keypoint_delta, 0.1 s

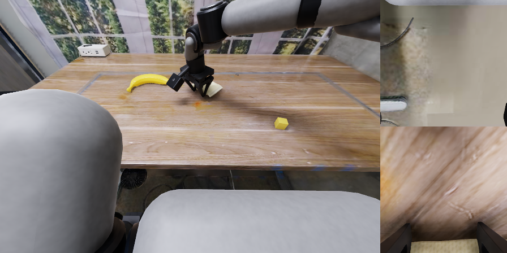R 35 276 444, 16 98 12, -65 1 76, 48. L -210 667 43, -1 100 -3, 0 -3 -100, 89. Base. Camera 289, 0 73 69, 100 -1 0

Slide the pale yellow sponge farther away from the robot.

R509499505504499498498499505 L500500500500500500500500500 B500500500
